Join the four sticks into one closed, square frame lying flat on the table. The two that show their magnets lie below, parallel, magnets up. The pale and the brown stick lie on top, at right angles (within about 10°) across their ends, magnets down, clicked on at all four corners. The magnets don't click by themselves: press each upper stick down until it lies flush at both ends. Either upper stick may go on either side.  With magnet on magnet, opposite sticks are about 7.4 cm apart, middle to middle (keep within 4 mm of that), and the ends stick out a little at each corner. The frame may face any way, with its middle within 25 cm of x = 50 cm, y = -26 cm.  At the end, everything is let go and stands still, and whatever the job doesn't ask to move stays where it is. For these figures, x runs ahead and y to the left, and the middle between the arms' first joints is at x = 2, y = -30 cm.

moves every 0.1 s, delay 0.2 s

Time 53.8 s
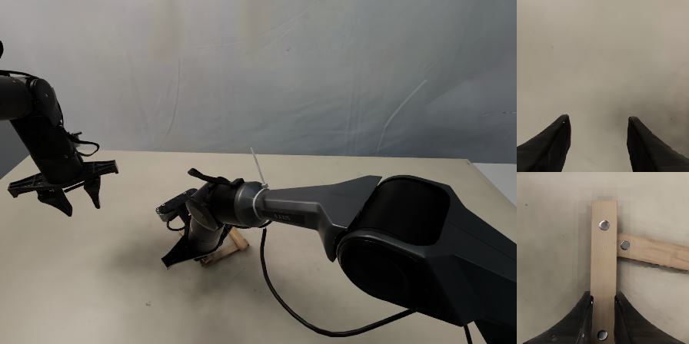C539 R472625337475593527573499568017 L419600342501600499591499541043

R527482505488515505490 L527501497499495487500
R528486500486516505490 L530501496498494486500
R527487497485516506490 L532502496498494485500
R526486495485517507490 L534501496497494485500
R525486494484517507490 L535500496497494484500
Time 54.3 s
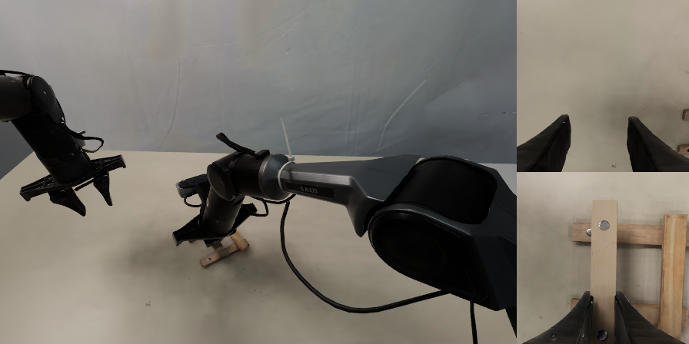C539 R479617338474595518583513554017 L426599343513599501588487545043

R523485493484518507490 L536499496497494484500
R522485492484518508490 L538498496496494484500
R521485490483518509490 L539497496496494483500
R519485490483518509490 L540496496496494483500
R518485490483518510490 L541495497496495483500
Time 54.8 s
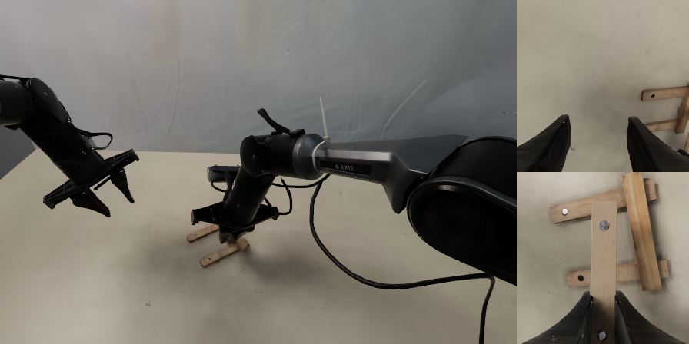C539 R488612336467594505591530530017 L438598343532595503580471552043

R516485490483518510490 L541494497496495483500
R515484491484518511490 L541493497495494482500
R513483491484518512490 L541493497495494482500
R512482492484519512490 L541492498495494482500
R511482493483519513490 L541491498495495483500
